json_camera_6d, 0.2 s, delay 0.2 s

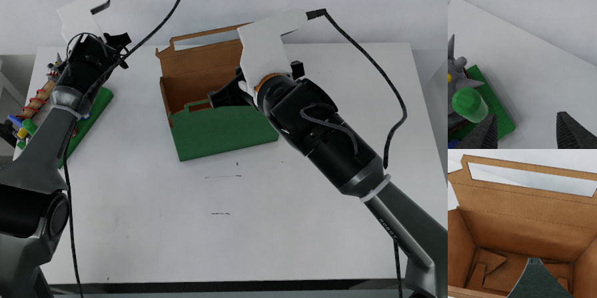R 29 -120 644, -29 -38 88, 92 -36 14, 0. L -264 -194 824, -29 -22 93, 86 -49 15, 40. Camera 850, -1 -42 -91
{"right": {"position": [0.029, -0.120, 0.644], "rotation": [-0.259, -0.852, -0.455, 0.923, -0.357, 0.145], "gripper": 0.000}, "left": {"position": [-0.264, -0.194, 0.824], "rotation": [-0.426, -0.842, -0.332, 0.857, -0.493, 0.150], "gripper": 0.040}}

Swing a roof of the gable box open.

{"right": {"position": [0.028, -0.129, 0.636], "rotation": [-0.253, -0.831, -0.495, 0.922, -0.362, 0.137], "gripper": 0.000}, "left": {"position": [-0.294, -0.174, 0.826], "rotation": [-0.484, -0.819, -0.308, 0.789, -0.561, 0.252], "gripper": 0.041}}
